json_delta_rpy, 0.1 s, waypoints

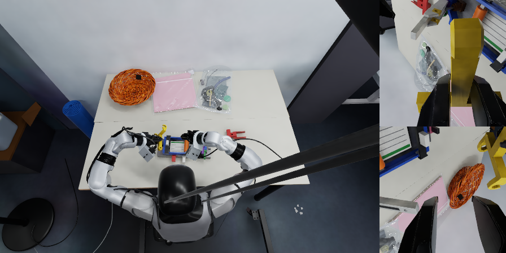R 285 -19 253, 40 62 -67, 6 71 70, 29. L 288 96 236, 27 -69 -67, -20 64 -74, 14. Camera -104 -33 1046, 49 -1 -87, -5 -100 -2

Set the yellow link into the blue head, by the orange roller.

{"right": {"position": {"x": -3.2, "y": 17.6, "z": 14.4}, "rotation": {"roll": 2.1, "pitch": -2.3, "yaw": 2.6}, "grip": 0.34}, "left": {"position": {"x": -2.4, "y": -5.4, "z": -4.5}, "rotation": {"roll": 2.6, "pitch": -6.1, "yaw": -2.0}, "grip": 0.00}}
